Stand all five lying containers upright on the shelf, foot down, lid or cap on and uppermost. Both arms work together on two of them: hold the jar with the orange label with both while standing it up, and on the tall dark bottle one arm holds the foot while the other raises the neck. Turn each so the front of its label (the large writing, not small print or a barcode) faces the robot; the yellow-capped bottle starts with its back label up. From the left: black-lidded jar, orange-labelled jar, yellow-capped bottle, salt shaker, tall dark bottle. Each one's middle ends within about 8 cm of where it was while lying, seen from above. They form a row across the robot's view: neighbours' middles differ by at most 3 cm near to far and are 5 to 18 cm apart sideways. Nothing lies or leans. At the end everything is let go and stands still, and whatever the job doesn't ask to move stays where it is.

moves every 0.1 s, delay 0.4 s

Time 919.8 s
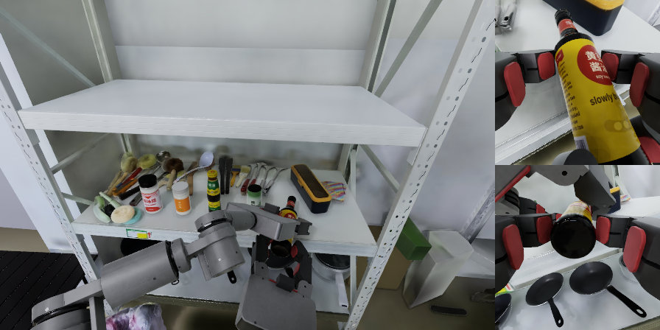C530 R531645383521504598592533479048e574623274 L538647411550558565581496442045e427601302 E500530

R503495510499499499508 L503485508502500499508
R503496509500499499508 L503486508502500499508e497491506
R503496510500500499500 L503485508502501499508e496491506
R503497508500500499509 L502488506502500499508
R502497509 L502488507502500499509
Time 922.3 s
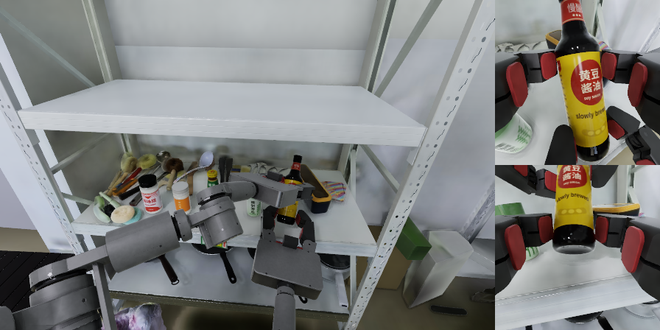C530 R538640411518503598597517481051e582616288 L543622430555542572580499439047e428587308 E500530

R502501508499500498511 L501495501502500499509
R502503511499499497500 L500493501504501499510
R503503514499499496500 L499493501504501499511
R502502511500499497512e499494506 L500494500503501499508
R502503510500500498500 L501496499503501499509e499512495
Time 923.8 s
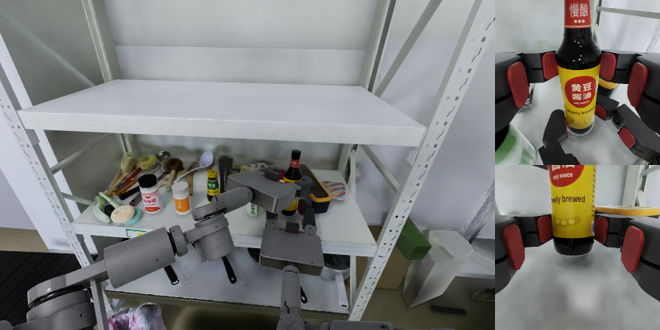C530 R542644428516503599599505483048e582612292 L543618433558529576579503438044e425595305 E500530

R500502504500500499509 L501500500501500499508
R500502504 L500500500501500499506e497500501
R500501503500500500508 L500500500501500500510
R500502502500499500506 L501500500501500500511
R500503501 L501501500500500500507
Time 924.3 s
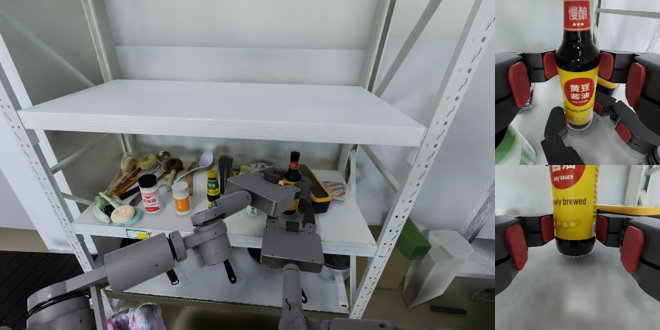C530 R543645430516502599599502484054e581611292 L543618433559527576578505438047e425598304 E500530

R501504501500500500508 L500502500500500500510
R500504502500500500505 L501502500500500499507
R500504502 L501502500501500499505
R500504502500500500510 L500503500501500500510
R500504501 L500502500500501500510
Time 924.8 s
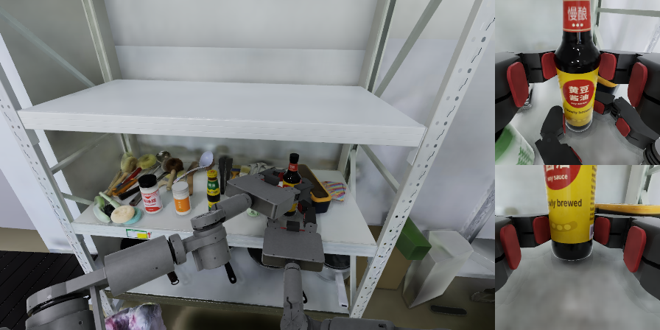C530 R543646432515502599599501485050e580611292 L543620433559526576578505438046e425598304 E500530

R500504501e497497502 L500503500
R499503501499500500512e499497503 L500501500500500500510
L500500500501500500510
R501500501500500500506 L500500500501500500507
R499500500500499500514 L500500500500500500513
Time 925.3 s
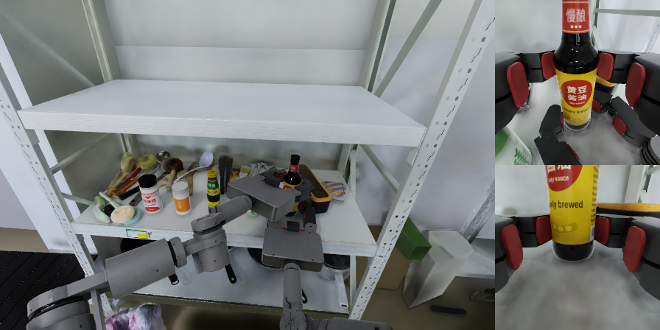C530 R544647433516501599599501484046e578612291 L544620433560525576578505437045e425599303 E500530

hold
R500500500500500500507 L500500500500500500506
R500500500500500500505 L500499500500500500515
L500500500
R500500500500500500508 L500500500500500500507
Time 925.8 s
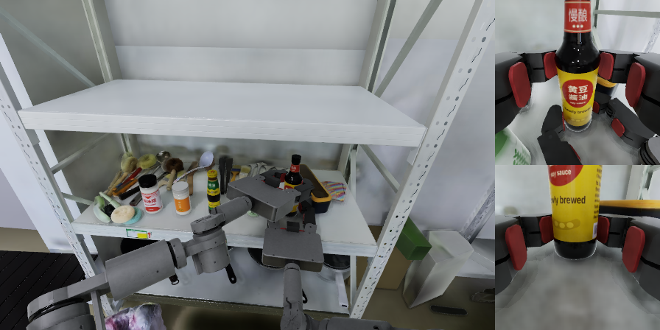C530 R544648433515502599599501485046e578611291 L544620432560524576578505437044e425600303 E500530

L500499500500500500513
hold
R500500500500500500513 L500500500500500500510
hold
hold
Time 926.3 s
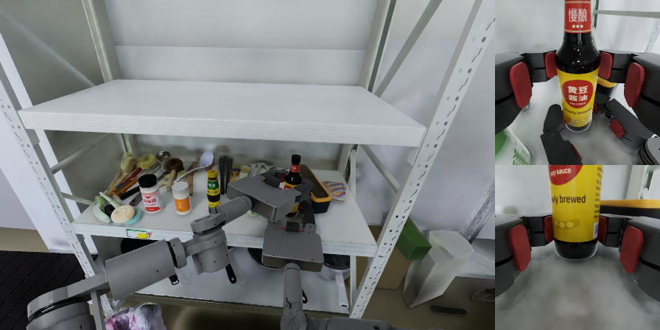C530 R544648433515502599599501485051e578611291 L544620432560524576578504437049e425600303 E500530

R500500500500500500514 L500500500500500500515
hold
R500500500500500500514 L500500500500500500507
L500499500500500500509
R501499500500500501512 L500500500500500500508
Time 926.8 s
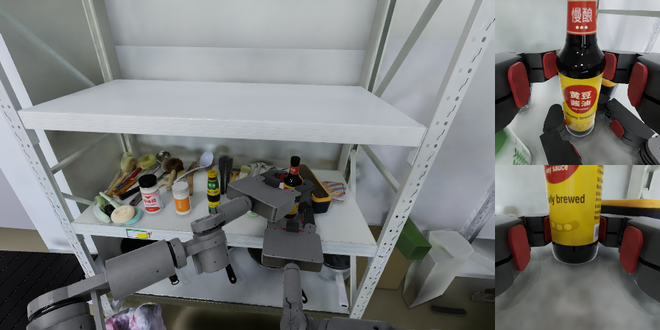C530 R543648433515502599599501485049e578611291 L544620432560524576578504437049e425600303 E500530

L500500500500500500512
R501500500500500500512
hold
R501500500500500501506 L499500501500500500516
hold
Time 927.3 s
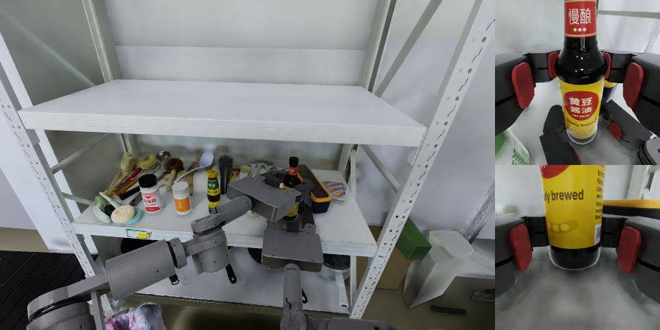C530 R543648433515502599599501485048e578611291 L545620432560524576577504437044e425600303 E500530

R500500500 L500500500500500500505
R500500500500500500515 L500500500500500500517
hold
R501500500500500500508
L501499499500500500520
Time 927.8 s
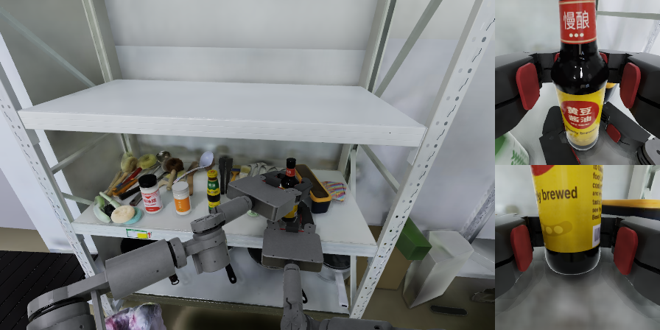C530 R543648433515502599599501485048e578611292 L545620432561524576577504437044e425600303 E500530

hold
R500500500500500500513 L500500500500500500509
L501499500500500500511
hold
R500500500500500500507 L500500500500500500512
